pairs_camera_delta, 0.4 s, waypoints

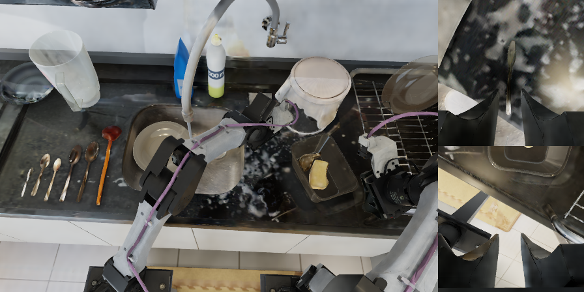R 339 129 652, -21 12 97, 89 -40 24, 25. L 126 -19 954, 43 5 90, 51 81 -29, 25. Camera 849, 1 -48 -88

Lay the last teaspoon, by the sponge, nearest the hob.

R: position x=+0 y=+0 z=+0 rotation rx=+0.0 ry=+0.1 rz=+0.0 grip=+1 | L: position x=-3 y=+8 z=+10 rotation rx=-0.8 ry=-1.0 rz=+0.1 grip=+1
